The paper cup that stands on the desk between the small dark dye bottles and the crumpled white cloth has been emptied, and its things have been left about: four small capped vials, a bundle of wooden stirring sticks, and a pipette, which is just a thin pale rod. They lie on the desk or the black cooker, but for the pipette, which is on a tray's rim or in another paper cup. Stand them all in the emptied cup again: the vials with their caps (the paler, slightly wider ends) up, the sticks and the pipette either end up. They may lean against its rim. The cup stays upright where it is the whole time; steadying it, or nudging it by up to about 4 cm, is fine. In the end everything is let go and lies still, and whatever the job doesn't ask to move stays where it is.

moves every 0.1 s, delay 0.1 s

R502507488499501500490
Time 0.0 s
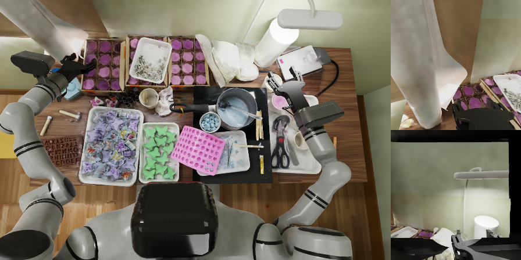C580 R580658326473525593596499528066e574650204 L417689344519559579597500477066e425646232

R504514477498501500490
R508525461493503501477e495492463
R512530450489506502482e495487454
R517536443485508501471
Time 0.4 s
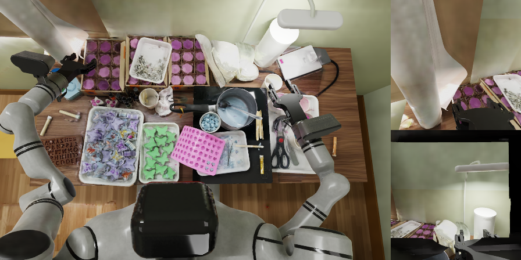C580 R581665314475531592597502525046e571648196 L417689344519559579597500477066e425646232

R517538441482509501479
R508540441481509501484
R503541441480509500494e485477462
R497539444482508500500e485474463
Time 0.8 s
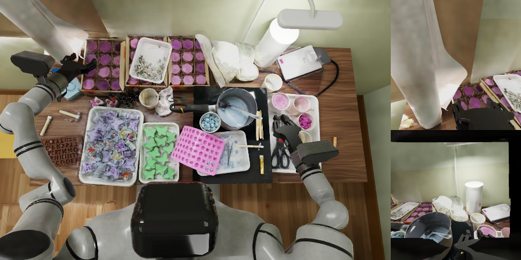C580 R585680291485553584599509512019e564642181 L417689344519559579597500477066e425646232

R498536444484506497500
R497530458488504498500
R496525472492503499500e491487486
R498513487496502500500e500490490
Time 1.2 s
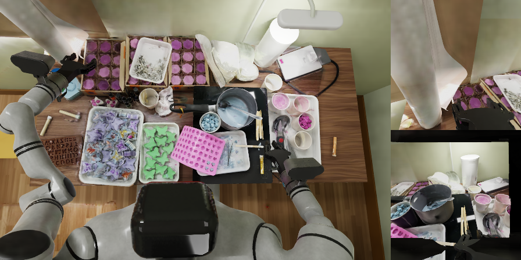C580 R583694272492569572600509503018e557634171 L417689344519559579597500477066e425646232

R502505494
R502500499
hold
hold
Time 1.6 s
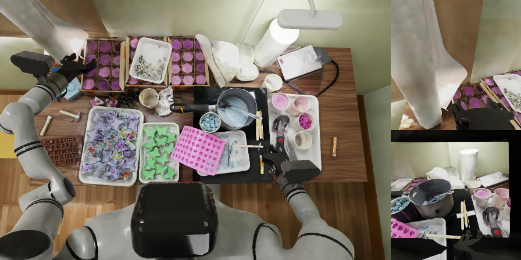C580 R583696270492571570600509501018e558633169 L417689344519559579597500477066e425646232

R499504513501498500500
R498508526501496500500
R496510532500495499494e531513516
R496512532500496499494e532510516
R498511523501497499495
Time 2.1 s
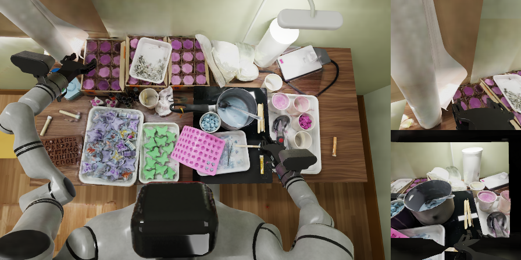C580 R582700279490571570599510505015e564637174 L417689344519559579597500477066e425646232

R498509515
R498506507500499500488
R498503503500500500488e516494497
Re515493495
